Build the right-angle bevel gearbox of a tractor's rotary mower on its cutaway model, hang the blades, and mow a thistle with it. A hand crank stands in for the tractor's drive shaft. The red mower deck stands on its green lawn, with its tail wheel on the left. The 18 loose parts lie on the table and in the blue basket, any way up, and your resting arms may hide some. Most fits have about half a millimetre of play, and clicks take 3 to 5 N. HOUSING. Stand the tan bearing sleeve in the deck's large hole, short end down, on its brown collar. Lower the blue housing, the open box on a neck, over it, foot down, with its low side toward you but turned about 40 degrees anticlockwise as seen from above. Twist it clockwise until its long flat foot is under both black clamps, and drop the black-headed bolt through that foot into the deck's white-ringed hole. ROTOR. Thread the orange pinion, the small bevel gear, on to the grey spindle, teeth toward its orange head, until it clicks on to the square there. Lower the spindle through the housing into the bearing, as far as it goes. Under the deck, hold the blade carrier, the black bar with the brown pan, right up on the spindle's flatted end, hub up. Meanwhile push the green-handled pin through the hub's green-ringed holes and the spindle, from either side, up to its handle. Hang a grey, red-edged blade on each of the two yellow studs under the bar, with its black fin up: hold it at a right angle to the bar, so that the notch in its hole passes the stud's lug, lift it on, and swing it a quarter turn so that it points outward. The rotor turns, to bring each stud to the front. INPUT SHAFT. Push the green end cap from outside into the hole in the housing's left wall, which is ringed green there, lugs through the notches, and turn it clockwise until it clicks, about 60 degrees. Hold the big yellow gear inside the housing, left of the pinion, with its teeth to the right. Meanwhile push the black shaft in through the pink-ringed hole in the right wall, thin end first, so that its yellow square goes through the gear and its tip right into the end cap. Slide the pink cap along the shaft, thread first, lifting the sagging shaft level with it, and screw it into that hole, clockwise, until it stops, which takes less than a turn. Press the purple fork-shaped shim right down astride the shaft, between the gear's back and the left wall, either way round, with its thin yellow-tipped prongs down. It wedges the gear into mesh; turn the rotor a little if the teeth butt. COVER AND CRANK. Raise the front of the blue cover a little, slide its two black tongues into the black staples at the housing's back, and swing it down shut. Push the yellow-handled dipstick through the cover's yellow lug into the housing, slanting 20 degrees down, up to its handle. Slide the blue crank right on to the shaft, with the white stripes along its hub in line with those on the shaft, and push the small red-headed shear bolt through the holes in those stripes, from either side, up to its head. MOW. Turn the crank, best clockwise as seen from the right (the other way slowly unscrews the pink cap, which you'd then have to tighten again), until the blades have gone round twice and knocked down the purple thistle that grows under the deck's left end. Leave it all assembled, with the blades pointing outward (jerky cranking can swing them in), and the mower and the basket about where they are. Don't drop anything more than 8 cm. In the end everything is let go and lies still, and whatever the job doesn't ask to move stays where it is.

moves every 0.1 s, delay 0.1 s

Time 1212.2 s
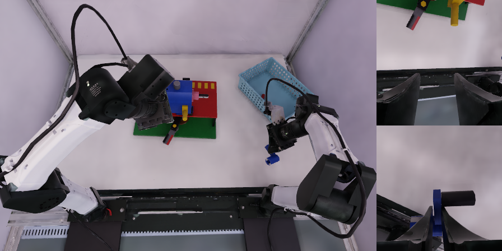C562 R575689323466593513587526542009 L482632322520584550595472509042

R451474508492512516492 L506510498507515513500
R450473506491511515492 L506510498507514514500
R450472503490511515492 L506508498508515514500
R450471501489510515492 L506508499508515514500
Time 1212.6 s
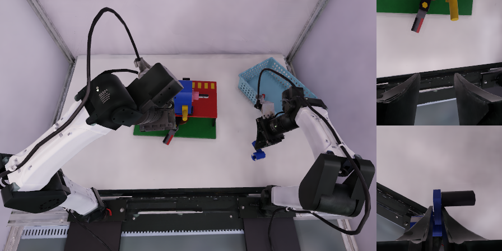C562 R561685324456590508586539533009 L484634320518583552598482495042

R453472500489510514492 L505507499508514513500
R453471497488509513492 L505507499508515514500
R453470495487509513492 L506508499509516515500
R458472495488508512492 L507509499508515514500
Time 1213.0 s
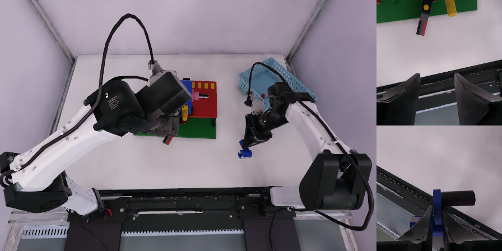C562 R548680323448586500584550522009 L485635318517582555598494479042

R458471493487508511492 L507509499509516515500
R458470491486508511492 L507508499509516516500
R465472492488507509492 L506506500508514513500
R465471491487506509492 L507507499509515514500
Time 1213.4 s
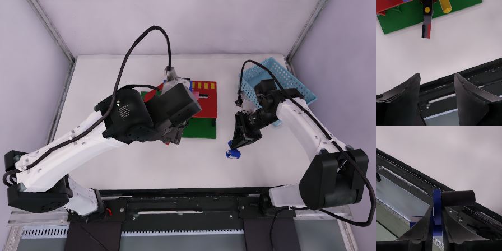C562 R537675319443582492581558512009 L487637316516580558593507464042

R464471489486506509492 L508507499510517516500
R461469486485506509492 L509506497511519518500
R461468484484505509492 L511506496512521519500
R465468485484505508492 L510506497512521520500
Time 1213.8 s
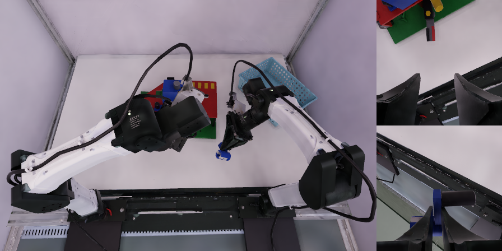C562 R527671315439578484578562501009 L490638314516578561584522450042

R468469486485505507492 L510506497512521520500
R472472486486505506492 L511505497513521520500
R475473486487504505492 L511505496513521520500
R482477492490504505492 L511505495513521520500
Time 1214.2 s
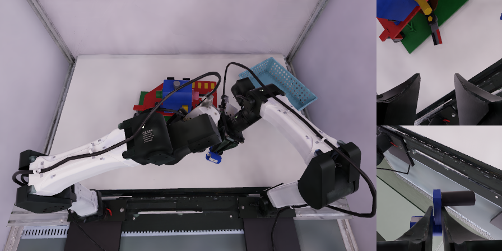C562 R520666310437574476577563491009 L493639312516575565566541437042

R488480497494503504492 L512504495513521520500
R493484500497502504492 L512503495513520520500
R495485500498501504492 L513504495514520520500
R495486500499501504492 L513504494514520520500
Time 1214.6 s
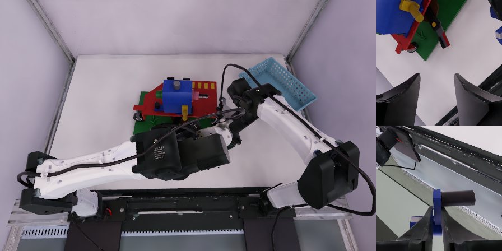C562 R518665309436572474577563486009 L497640309517571568543557430042

R495486501500501504492 L513504492514521521500
R496488501500500503492 L514503492514521520500
R497492500 L515503491514520520500
R499496499 L515504490514520521500
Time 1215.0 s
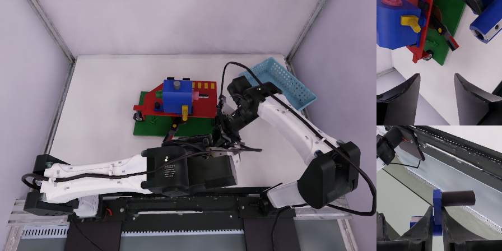C562 R517661310434570474575565486009 L500641305520567571517569430042

L516504489514520521500
L516506488513520521500
L515506488513520521500
L515506487513520521500
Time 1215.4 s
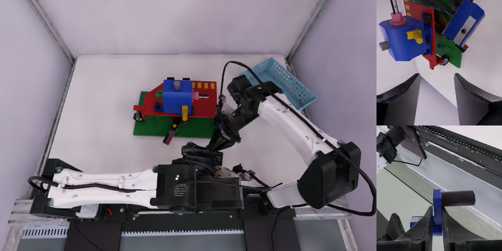C562 R517661309434570473575565485009 L505643301523564573489576436042

L516507486514520521500
L516508484514520521500
L516508484514520521500
L516508483514520520500
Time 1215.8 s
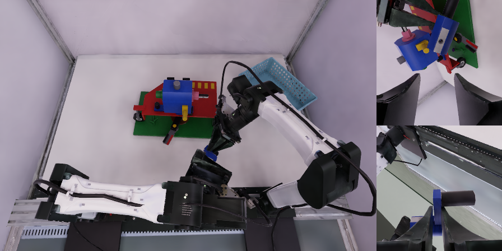C562 R517661309434570473575565485009 L510645295526562574463577448042

L516508483515520520500
L516510488514518519500
L516512492513516518500
L515511497512513515500
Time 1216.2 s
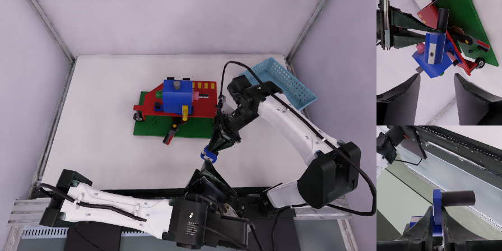C562 R516661309434570473575565485009 L514648291530559575442573465042

L512509502509509510500
L509507504507505506500
L507506506505503503500
L506506508504501502500
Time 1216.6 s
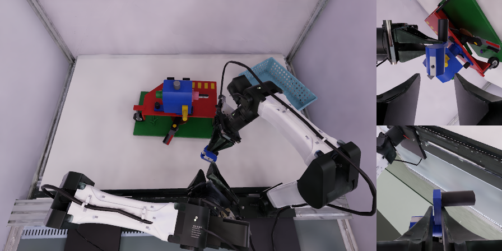C562 R517661309434570473575565485009 L517650291531558575434570473042

L505507509504501502500
L504506510503500502500
L502505510503499501500
L500503508
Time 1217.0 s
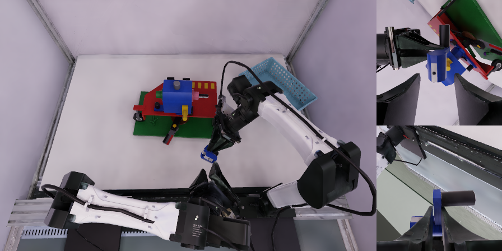C562 R517661309434570473575565486009 L518652292532557575433570475042

L500503506
L499502505
L499501505
L498501505
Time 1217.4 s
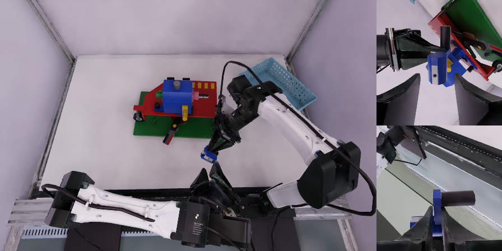C562 R517661309434570473575565486009 L519652292533557575433570476042

L498501505
L498502504
L499501502
hold
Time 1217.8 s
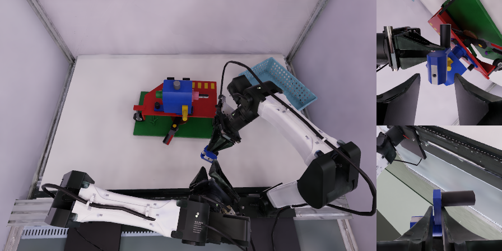C562 R517661309434570473574565486009 L518652293531556577433570476042

hold
hold
L503504507
L504507513501500499500
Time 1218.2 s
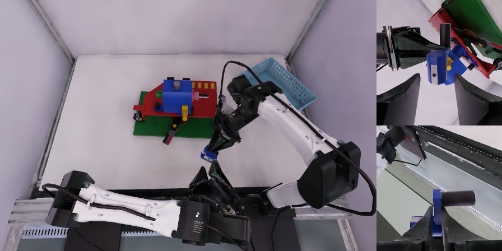C562 R517661309434570473575565486009 L518652294531556577433570476042

L504507515
L505507514
L507503509500502498500
L508503507500502498500
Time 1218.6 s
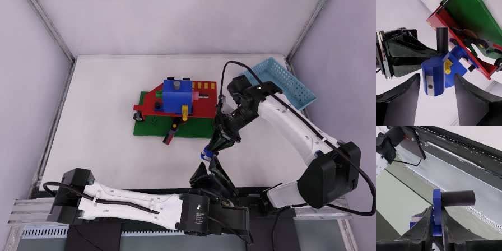C562 R517661309434570473575565486009 L518656299530555578432570477042

L507503506
L506503506
L506504506
L506505506
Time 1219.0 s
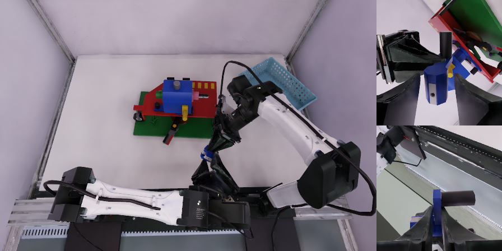C562 R517661309434570473575565486009 L520657301530554579432570478042

L505505504
L505504501
L504504499
L504503498
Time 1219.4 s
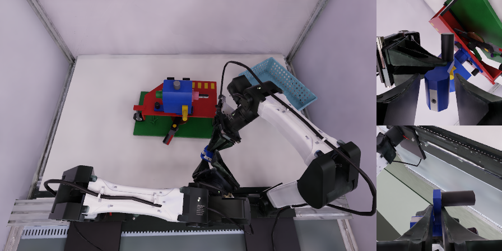C562 R517661309434570473575565486009 L520657302530553579433571478042

L503503498
L503504498
L502503498
L502503498
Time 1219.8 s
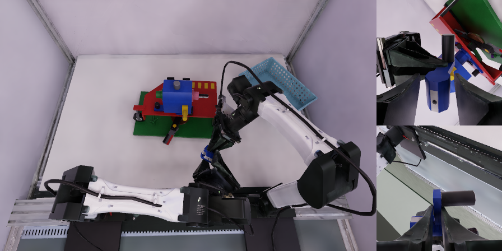C562 R517661309434570473575565486009 L521657302531554579433571478042

L501502499
hold
hold
hold
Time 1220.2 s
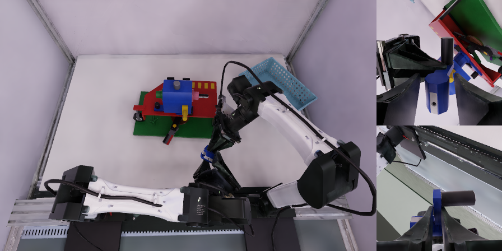C562 R517661309434570473575565486009 L521658302532555577433571477042

hold
hold
L500500500501500500460
L500500500500500500460
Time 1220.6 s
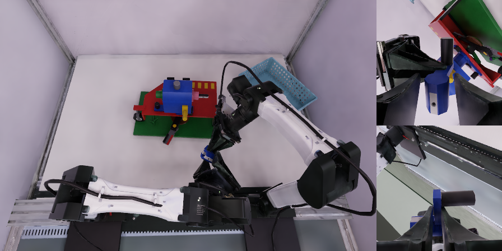C562 R517661309434570473575565486009 L521658302532555577433571477031

L500500500500500500470
L499499500501500500471
L499499500501500500471
hold
hold
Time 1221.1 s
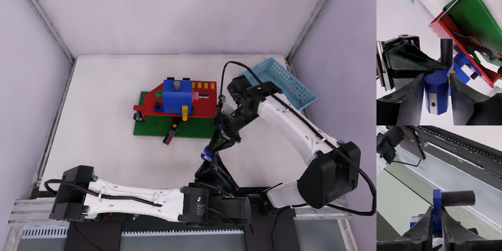C562 R517662309434570473575565486009 L521658302532555577433571477030

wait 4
R500499499500501501514
R500499499500501501513
R500499499500501501512
R499498500 L500497500
